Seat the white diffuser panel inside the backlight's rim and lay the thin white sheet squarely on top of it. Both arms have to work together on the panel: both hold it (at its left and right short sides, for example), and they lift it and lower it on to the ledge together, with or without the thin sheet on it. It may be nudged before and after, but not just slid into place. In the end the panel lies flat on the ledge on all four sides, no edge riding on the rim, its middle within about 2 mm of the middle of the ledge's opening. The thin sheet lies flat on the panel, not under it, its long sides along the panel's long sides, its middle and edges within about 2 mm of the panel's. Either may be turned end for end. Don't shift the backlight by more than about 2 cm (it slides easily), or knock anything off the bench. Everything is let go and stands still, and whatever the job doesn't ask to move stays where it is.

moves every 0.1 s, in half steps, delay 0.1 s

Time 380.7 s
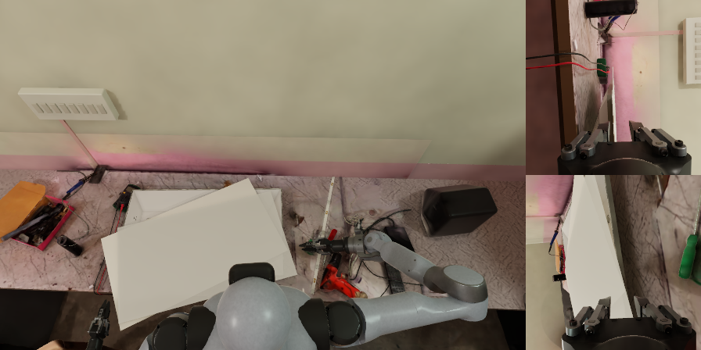C557 R534817371411544511542589484032e631728300 L343823319503499600498400499027e381747216

L517506519e491502507
L517500517
L513498515
L511498513
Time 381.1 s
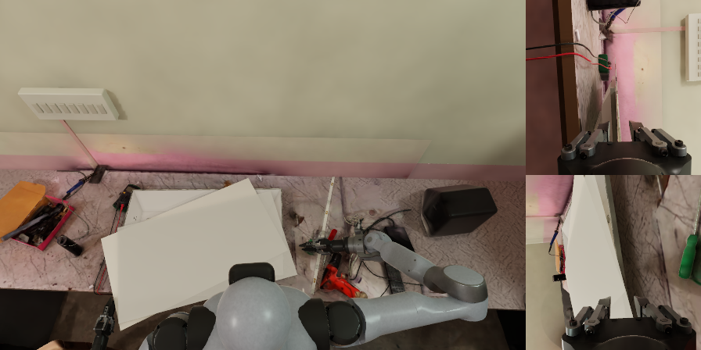C557 R534817371411544511542589484032e631728300 L346824321503499600498400499027e381748216

L509500511
L509500511
L509500511
L507498509
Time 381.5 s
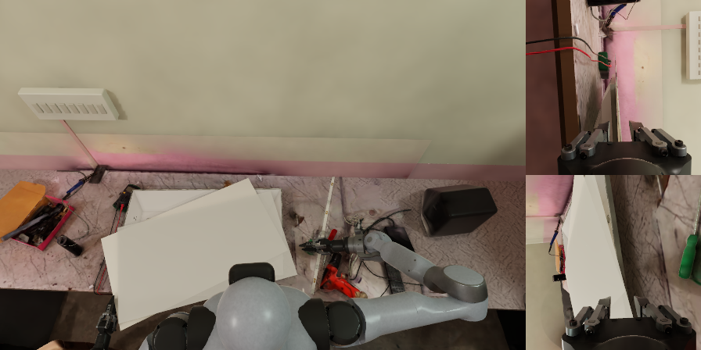C557 R534817371411544511542589484032e631728300 L348824323503499600498400499027e381748216

L504498506
L502498504
hold
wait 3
L498500502500500500473
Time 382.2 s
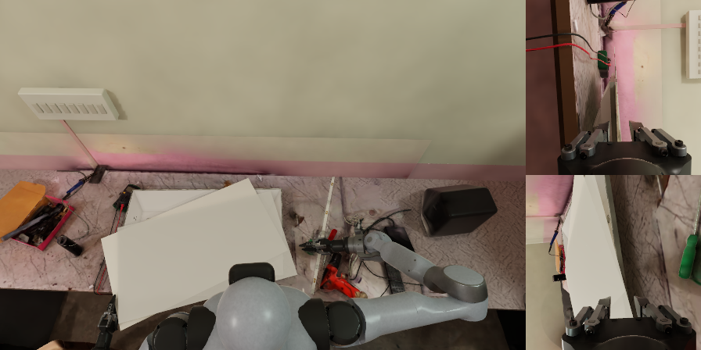C557 R534817371411544511542589484032e631728300 L348824323503499600498400499027e381748216

L498500502500500500473
L500500502500500500485
hold
hold
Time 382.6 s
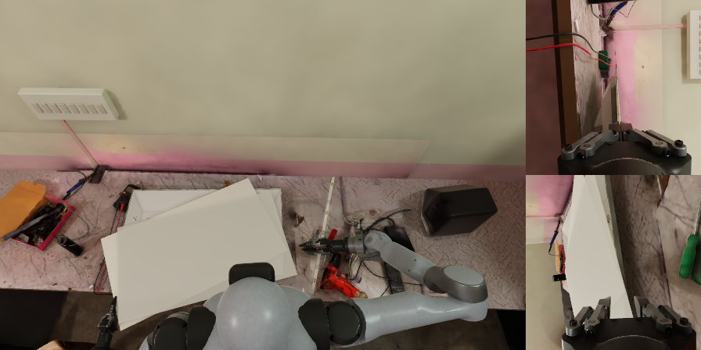C557 R534817371411544511542589484032e631728300 L348824323503499600498400499002e381748216

hold
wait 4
L508498503
L516498501
L520498499
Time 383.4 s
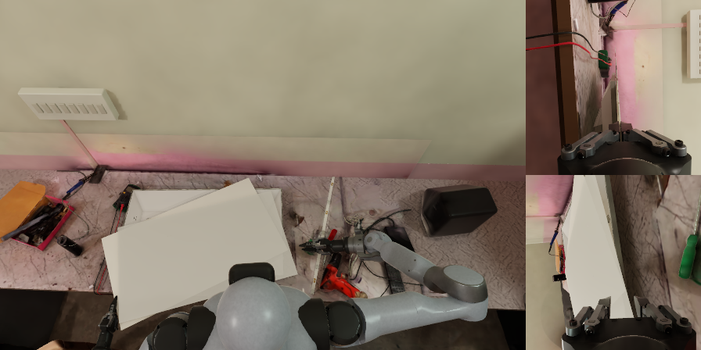C557 R534817371411544511542589484032e631728300 L350824324503499600498400499002e382748216

L514500497
L512500497
L512500497
L514500495
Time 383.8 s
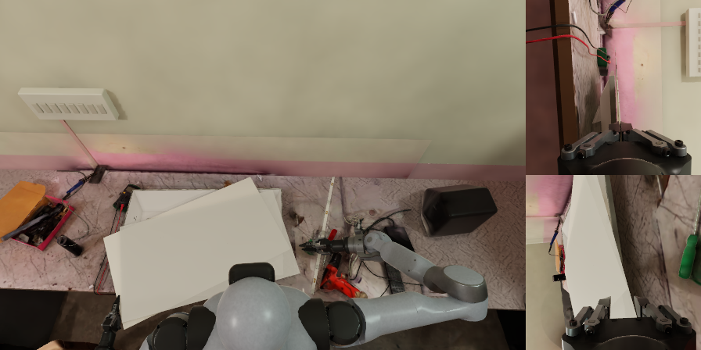C557 R534817371411544511542589484032e631728300 L352824324503498600498400499002e383748215

L516500495
L516502495
L510502497
L506502496
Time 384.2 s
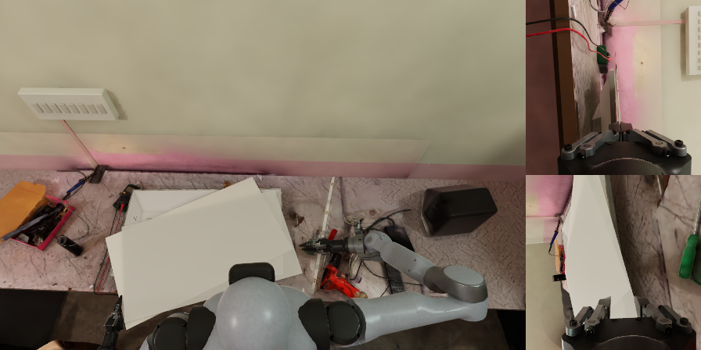C557 R534817371411544511542589484032e631728300 L354824324503498600498400499002e383748214

L504500496
L504500496
L502500496
L502500496
L502500496
L502500496
L502500496
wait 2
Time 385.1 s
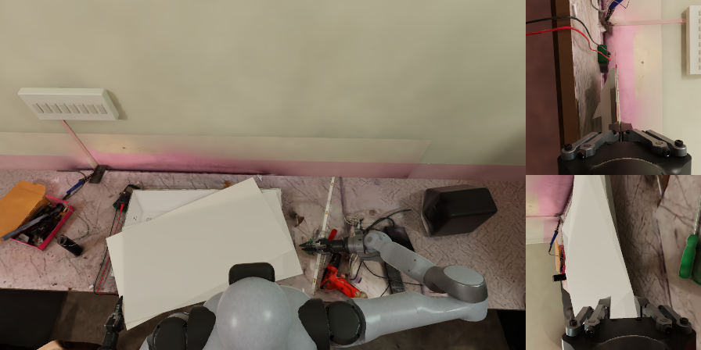C557 R534817371411544511542589484032e630728302 L354824323503499600498400499002e383747214

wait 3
R488520501
R478538503
R484532497
R482522499
R474518502
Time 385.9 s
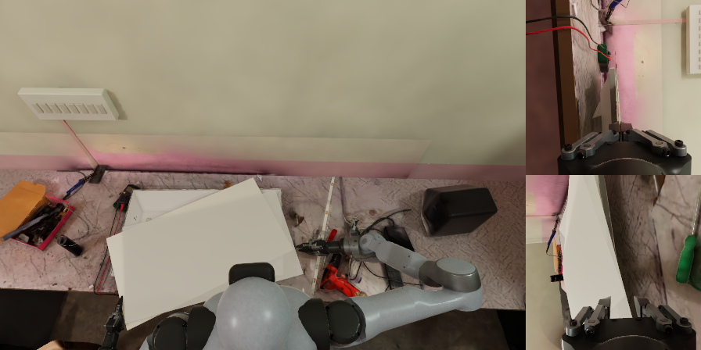C557 R530822373411544512542590485032e629729308 L354824323503499600498400499002e383747214

R472516496e487494541
R486510495e490490529
R488504497
R486504501
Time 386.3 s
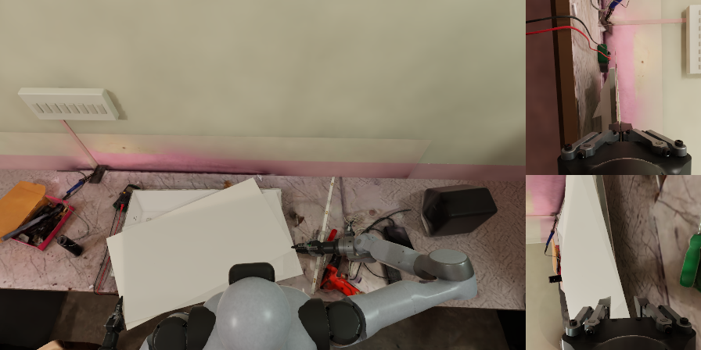C557 R527825373411544511542589484032e627728314 L354824323503499600498400499002e383747214

R484502499
R486504497
R486504499
R486502499e490492523
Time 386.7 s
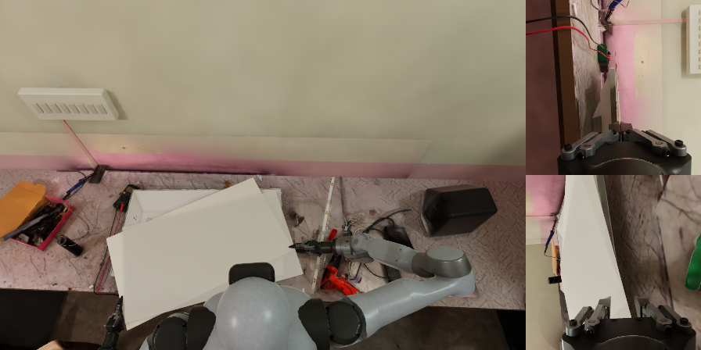C557 R524825373411544511542589485032e626728316 L354824323503499600498400499002e383747214

R488502499e490490523
R492502497
R496502498
hold
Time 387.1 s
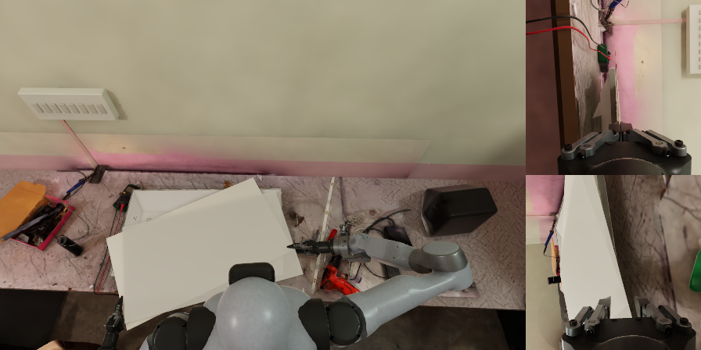C557 R522826373411544511542589485032e625727319 L354824323503499600498400499002e383747214

hold
hold
hold
hold
R498500498498500502467
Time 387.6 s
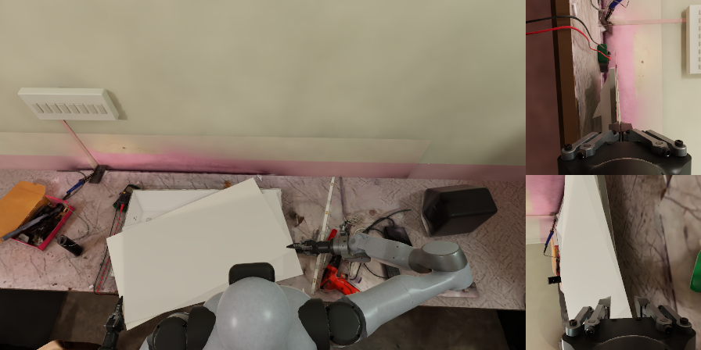C557 R522825373411544511542589485032e625727319 L354824323503499600498400499002e383747214

R498500498498500500467
R502500500500500500480
R500500500500500500486
R500500500500500500486
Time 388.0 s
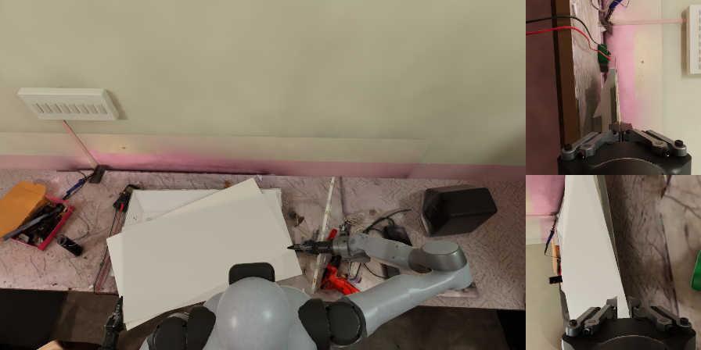C557 R522825373411543511542590484015e625727319 L354824323503499600498400499002e383747214

R502500500500500500486
hold
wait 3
R501476492498502498490 L495476512498504498499
R499450486496506498490 L490452523498506498499
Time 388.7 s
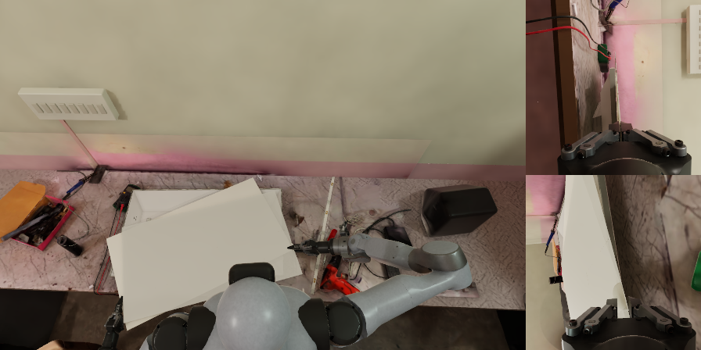C557 R522824372411544511542589483015e626727316 L354823324504500600496400500002e382746215

R493452478498512500490 L479454547500512500499
R492470469500516500490 L472470560500516500499
R492482469500512500490 L476482555498514502498
R488484473500512500490 L474486556500514502498
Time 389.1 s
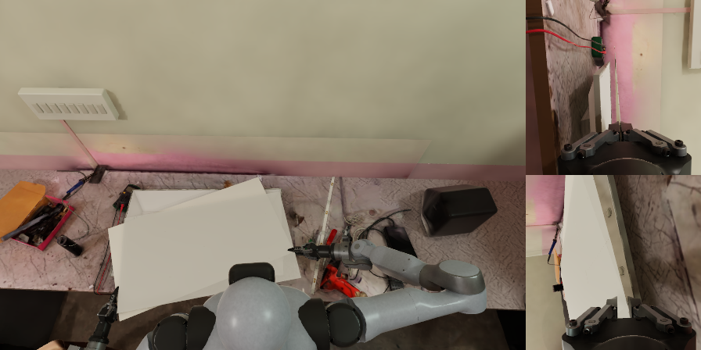C557 R522817367413545519541589478015e630727301 L350816334514501599496400502002e375742222

R482488467500516500490 L470492564500516500498e445498573
R482490463500516502490 L469490568502516500498e442496584
R478484463498514502490 L472486564500514500498
R476478462498514500490 L472482562500514500498
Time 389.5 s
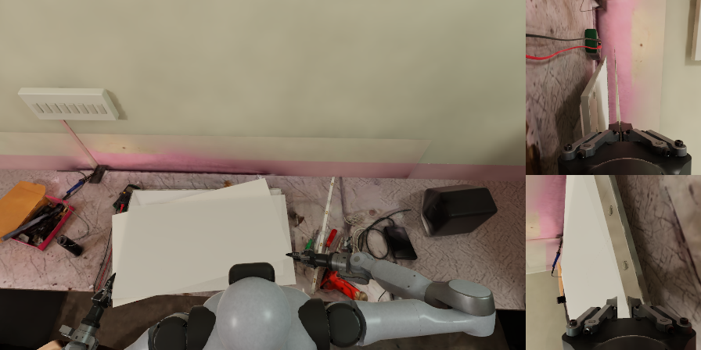C557 R519815360416545529538588473015e632729288 L345815346525502597496400503002e365741235

R476474468498514502490 L472478560500514502498
R474478468498514502490 L476478563502514502498e463486582
R474480466498514500490 L478482567500514500498e464488592
R476482466498514502490 L482484565500514500498
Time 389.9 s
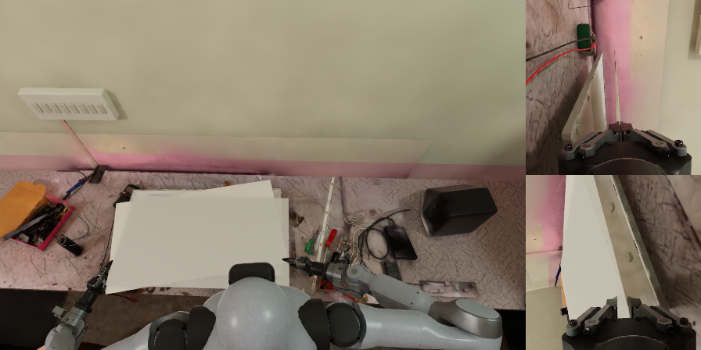C557 R515811354420546538535588468015e632731278 L341811359536502593496400504002e359741249

R478496468500512502490 L484496559500512502498
R480508471498510502490e500500504 L486508553500512502498
R482510475498508502490 L489510547502510502498
R483504481498506502490 L489504539500508502498
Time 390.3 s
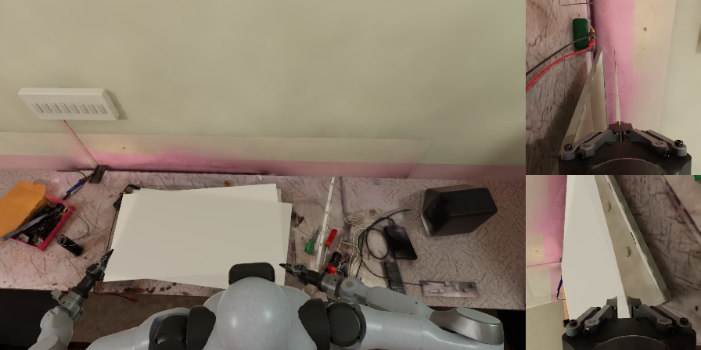C557 R513813349423546545532588465015e632731276 L339812369543502590497400504002e356744262

R489508485 L494510530
R491510487498502500490 L497510522500504500498
R495514490 L499510516
R495510492 L499508516
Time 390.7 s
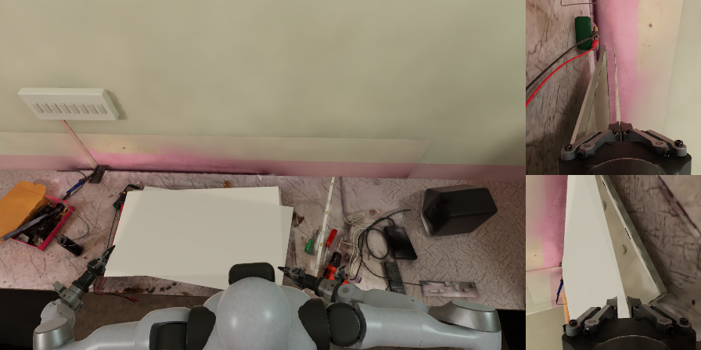C557 R511815348424546546531588464014e632730281 L339815373546504589497400506002e355745272

R497510492498500502490 L499506514
R497508492 L499502514502502500498
R495508492498500500490 L499502512
R496508494 L499504512
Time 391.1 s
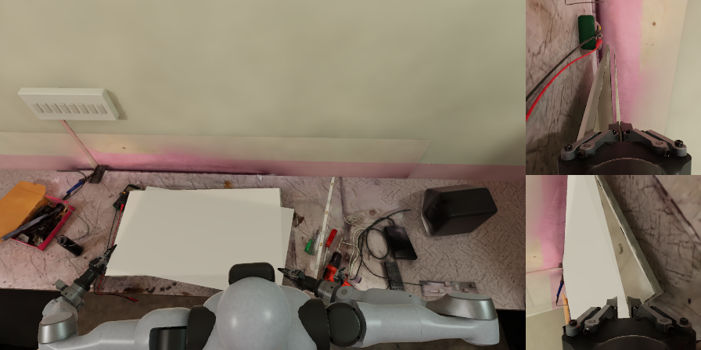C557 R511817347425546547531588463014e632729287 L339817375547504588497400506002e355747276

R496506494498502500490 L499502510
R496504494 L499498510
R496500494 L498494506
R496498496 L498492506
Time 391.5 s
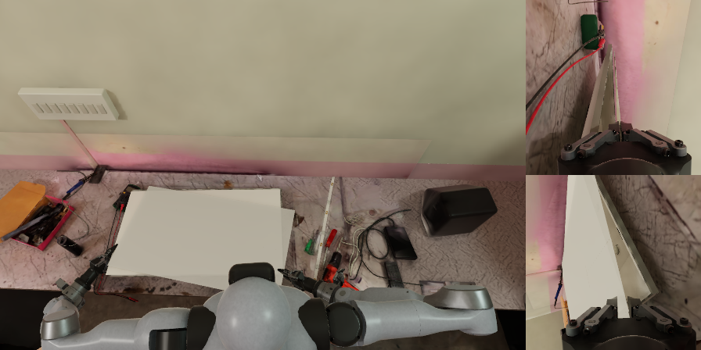C557 R511818347425547548530587462014e632729291 L339819375548504588497400506002e355748278

R496498496 L498492506
R496498498 L497492508
R496498498 L497492508
R496498496 L498492506
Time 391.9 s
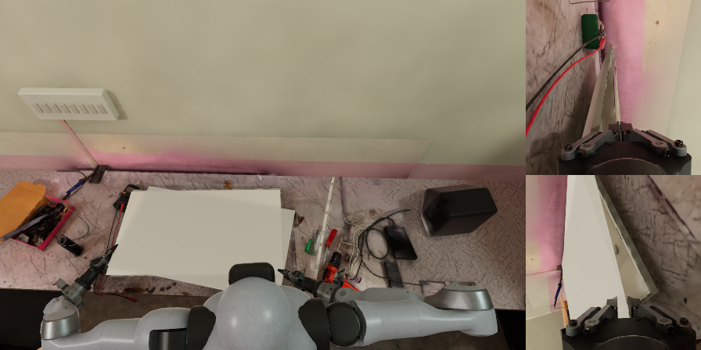C557 R511818347425547548530587462014e632729291 L339819375548504588497400506002e355748278

R496498496 L498492506
R496498498 L498492506
R496498498 L498492506
R496498496 L498492506
R496498496 L498492506
R496498496 L498494504
R496498496 L498496504
R496500496 L498496502
